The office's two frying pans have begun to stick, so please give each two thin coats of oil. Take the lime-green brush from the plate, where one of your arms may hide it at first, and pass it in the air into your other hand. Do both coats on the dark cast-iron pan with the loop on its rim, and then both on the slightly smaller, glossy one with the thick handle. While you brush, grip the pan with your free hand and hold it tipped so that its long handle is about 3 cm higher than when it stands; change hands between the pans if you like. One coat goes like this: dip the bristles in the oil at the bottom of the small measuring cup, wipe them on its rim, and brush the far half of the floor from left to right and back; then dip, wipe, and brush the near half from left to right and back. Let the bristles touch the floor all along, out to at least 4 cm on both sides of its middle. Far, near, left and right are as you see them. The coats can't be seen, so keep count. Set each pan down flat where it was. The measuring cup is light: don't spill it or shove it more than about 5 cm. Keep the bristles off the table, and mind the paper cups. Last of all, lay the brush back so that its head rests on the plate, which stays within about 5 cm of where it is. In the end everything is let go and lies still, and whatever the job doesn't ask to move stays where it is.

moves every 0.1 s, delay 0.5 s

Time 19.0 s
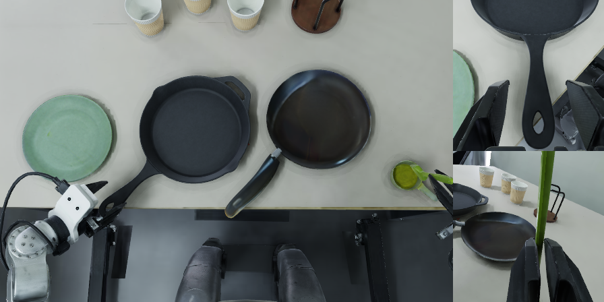C578 R574677276445509583580477555006e573675199 L442700271557561555569500428048e423671201

R503500499
hold
hold
hold
hold
R499509501 L503507503
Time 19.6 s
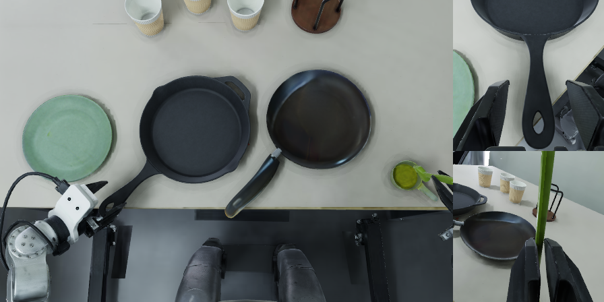C578 R575676275446510584581478555006e573675199 L442700271557561555569500428048e423671201

R499519502 L506513505
R498529503 L510522507
R498535502 L511527507
R495527499 L509523506
R493518497 L507517503
R490509496 L504510501
R489505496 L503505500
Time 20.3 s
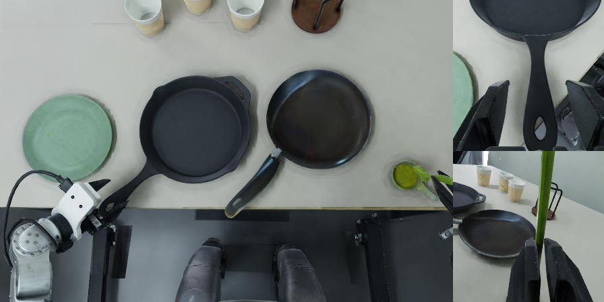C578 R575681276447509584581478554006e572677200 L444703273557561555569501427048e424673202

R489499496 L502502500500500499460
R489495496 L503501501500500499460
R489492496 L502501501500500499467
R490489496500499501496 L502501500500500499475
R491490496 L502501500499500499475
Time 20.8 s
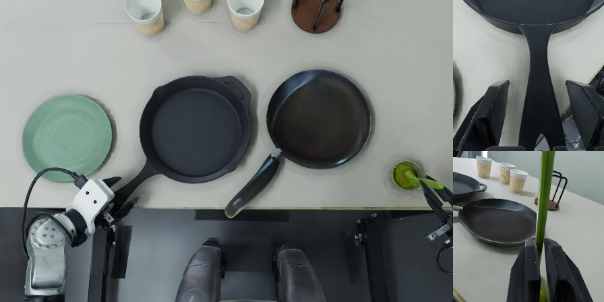C578 R574688275447510584581478554006e569680200 L446709274557561555569501427048e425676204

R491491496 L502501500499500499475
R492492497 L502498500498500501490
R492492497 L502495499498500502490
R493493497 L502492500497500503490
R494493497 L502488501497500502490
